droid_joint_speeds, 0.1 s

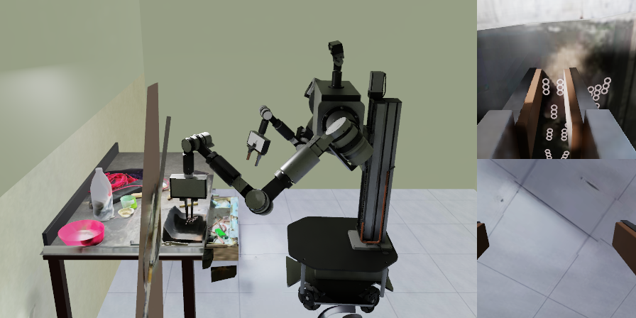R joints 114 -62 -92 -115 33 118 -26, 466 -462 -77, 28 1 -96, 64 -75 18, 74. L joints -137 -74 123 -86 -38 117 54, 679 455 28, 2 0 -100, -100 -2 -2, 12. Torso joints 378. Base. Camera 363 2107 873, 7 -94 -34, -100 -7 0

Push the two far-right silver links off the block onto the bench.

[0.00, 0.00, 0.00, 0.00, 0.00, 0.00, 0.00, 0.00, 0.00, 0.00, 0.00, 0.00, 0.00, 0.00, 0.00, 0.94, 0.000, 0.000, 0.000, 0.00]
